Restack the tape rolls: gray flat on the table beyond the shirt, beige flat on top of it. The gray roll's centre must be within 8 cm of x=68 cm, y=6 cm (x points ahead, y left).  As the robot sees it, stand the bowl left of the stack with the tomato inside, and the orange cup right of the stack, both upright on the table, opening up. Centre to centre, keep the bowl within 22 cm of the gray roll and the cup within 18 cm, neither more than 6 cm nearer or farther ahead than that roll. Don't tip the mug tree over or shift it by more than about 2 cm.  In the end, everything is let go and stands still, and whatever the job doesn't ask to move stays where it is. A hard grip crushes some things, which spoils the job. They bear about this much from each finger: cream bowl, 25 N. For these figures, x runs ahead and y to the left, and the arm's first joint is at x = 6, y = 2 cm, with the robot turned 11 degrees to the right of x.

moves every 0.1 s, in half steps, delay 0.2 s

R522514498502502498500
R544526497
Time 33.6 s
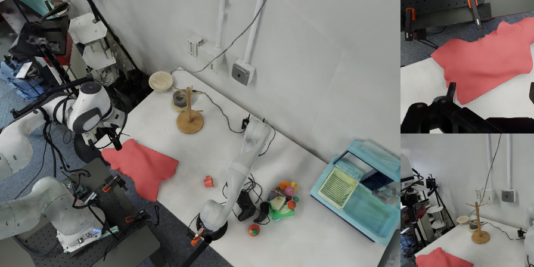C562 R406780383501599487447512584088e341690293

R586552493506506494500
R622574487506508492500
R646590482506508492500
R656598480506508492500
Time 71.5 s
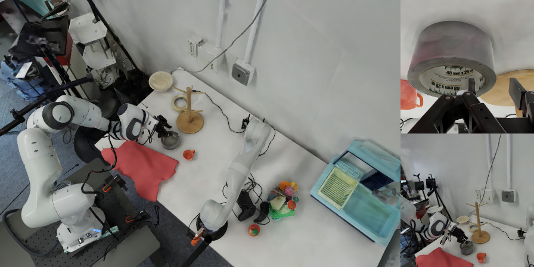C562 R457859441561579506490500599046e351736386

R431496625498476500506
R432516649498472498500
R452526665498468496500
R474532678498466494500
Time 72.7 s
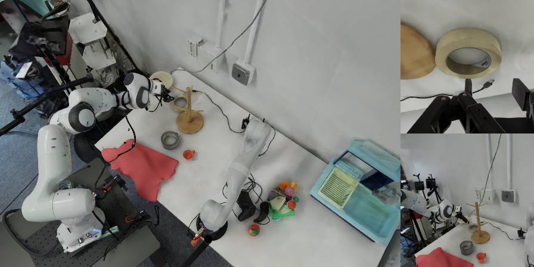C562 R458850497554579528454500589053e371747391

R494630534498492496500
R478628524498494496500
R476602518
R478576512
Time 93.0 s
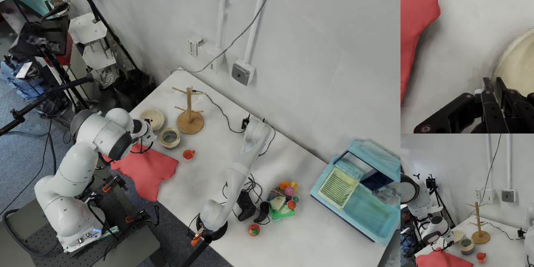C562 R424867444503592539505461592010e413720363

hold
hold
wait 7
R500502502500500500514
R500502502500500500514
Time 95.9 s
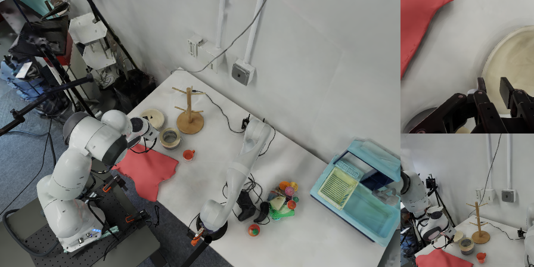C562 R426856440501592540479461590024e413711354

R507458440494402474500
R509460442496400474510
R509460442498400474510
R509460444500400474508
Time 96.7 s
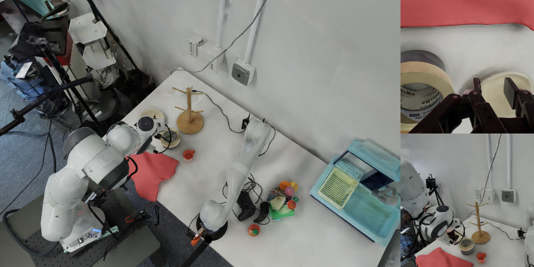C562 R430847428489594533407478530034e419705333

R509470456510398482500
R508472458514398482500
R510472462516398484500
R512472460518402486500
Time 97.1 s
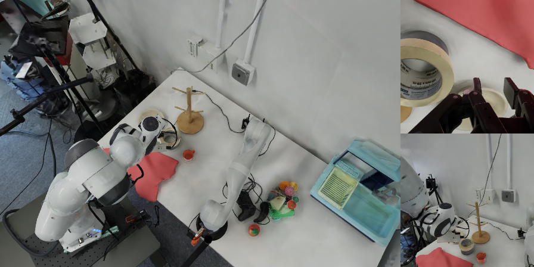C562 R432844420483595528402488481033e422705322

R516470460520406488500
R527462424522440494506
R539456390524474498506
R544460357524498502505
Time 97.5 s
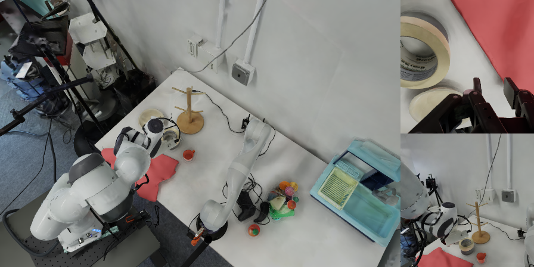C562 R433842413478594524421497439034e425707310

R538468334522508504500
R528482328522512504506
R522490334522514504506
R520496340522514504506
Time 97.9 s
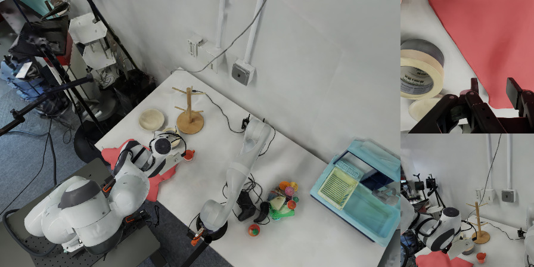C562 R441838392476592532422501438040e421707288

R522498344522514506500
R524498346522514506506
R528500346524514504506
R532502344524514504505
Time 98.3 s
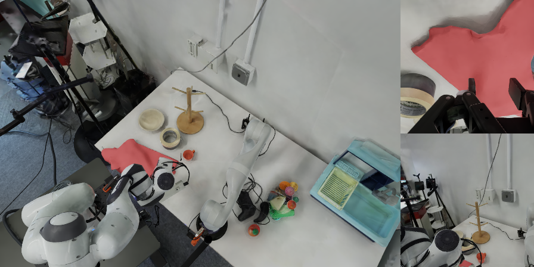C562 R445840365475588541416501446046e408710266

R534504344524514504500
R546504347524514506506
R560502349524516506506
R576498355526516506506
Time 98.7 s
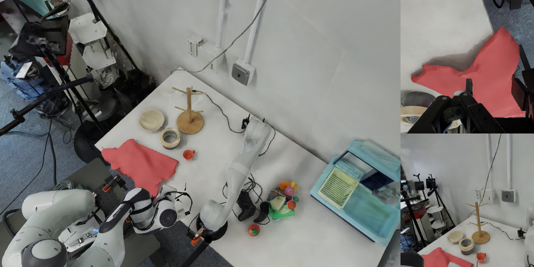C562 R449843340475583550411500455052e393716250

R588494361526516508500
R606490367522526502506
R618488373516536496506
R629486382512544492505
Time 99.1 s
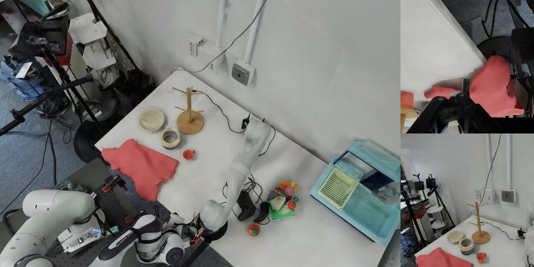C562 R458846316477577559406498465058e384724242

R633484386512548490500
R643482392512550490506
R655482398512552490506
R665482406514552492506
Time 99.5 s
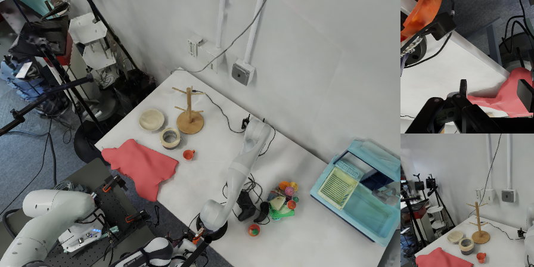C562 R475847297491576565401500486064e383730239

R671484412516552492500
R681486424520552494506
R687490430524554494506
R693496452526552494511
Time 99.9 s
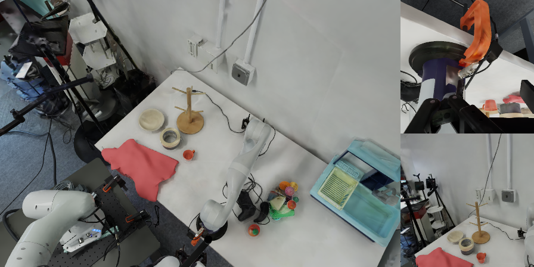C562 R495846282510572568401502513071e387737237

R698504468528550492506
R696512500522536494505
R694520524514522494500
R683524552508512494506
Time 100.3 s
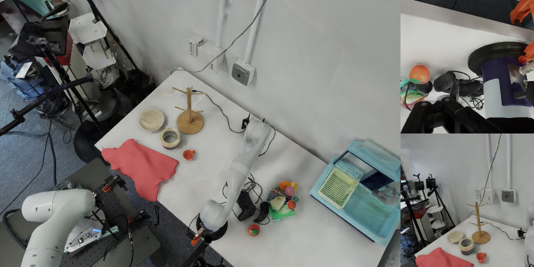C562 R520847276528565571407500537083e398748237

R679526570504508494506
R667526582502506496505
R657526584502506496500
R633520568502506496500
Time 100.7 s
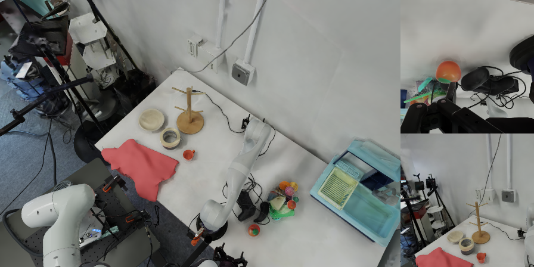C562 R543853286532562572409499541089e416760245

R613514549504506494500
R576504517504506496500
R546494491504506496500e528516536
R524488474506504496500
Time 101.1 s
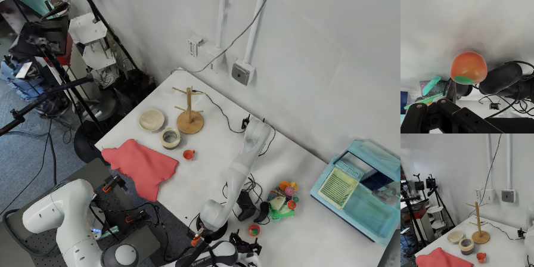C562 R561858301532563571409500541089e431768258

R514480472504502496500
R510478476504500496500
R510478484504500496500
R506482488
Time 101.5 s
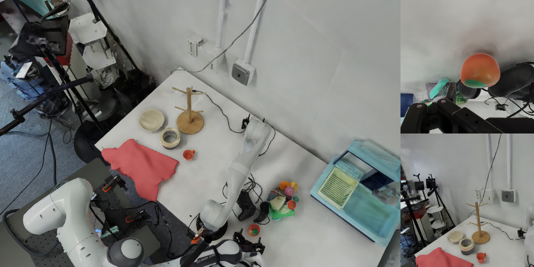C562 R564860301533563570410499543089e434771262

R504488494
R500494500
hold
hold
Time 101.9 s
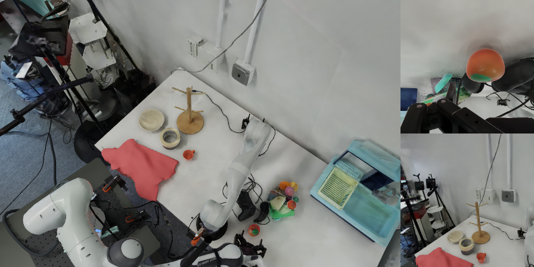C562 R565857299535560572410500544089e434771262

hold
R496500498
R496500498
hold
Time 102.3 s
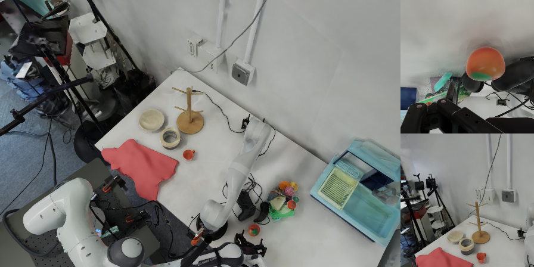C562 R565857299535561572410500543089e434770263

hold
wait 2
R504516512
R510532520
R520550532
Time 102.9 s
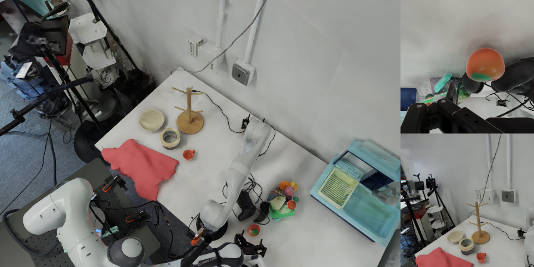C562 R565857299534561571410500543089e434770263

R530564540
R536562540
R536558536e533552566
R530542518502504496500e525540552
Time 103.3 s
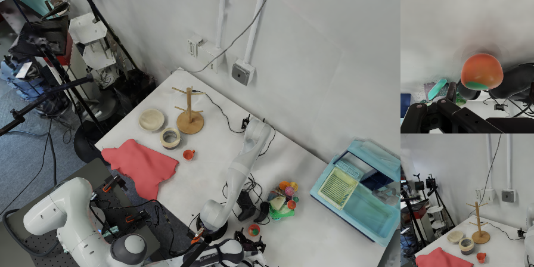C562 R565862304532562571409499542089e436772266

R524528502500504496500
R520516494500504494500
R514512490
R510514492
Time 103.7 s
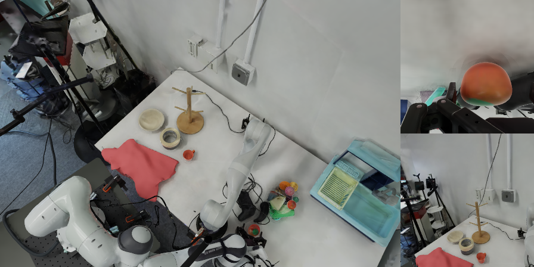C562 R568867308533562571409499542089e439776272

R508516494
R508516496
R506512500
R508506504
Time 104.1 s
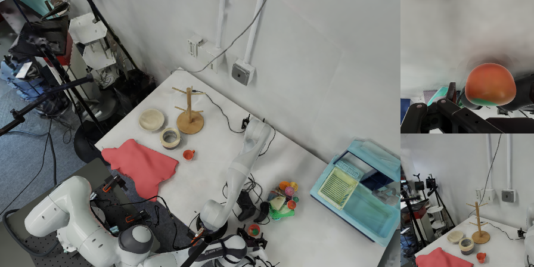C562 R569867307534562571409500542089e440776272

R508498506
R508494504
R506494502
R502496500
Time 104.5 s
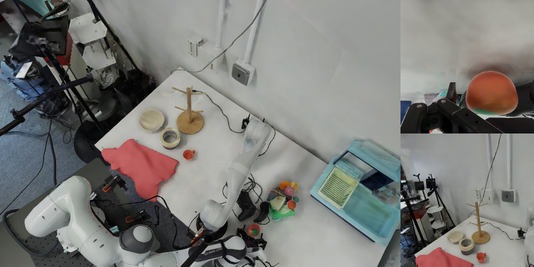C562 R569869307534561571410501543089e440778273

hold
hold
hold
hold
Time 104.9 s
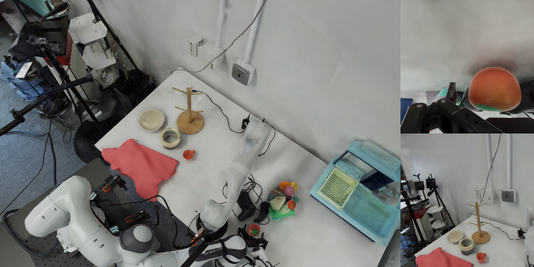C562 R570868307535561571410501544089e440778273

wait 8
R498500498500500502460
R498500498500500502460
R498500498500500502460
R498500498500500502460
R498500500500500502460
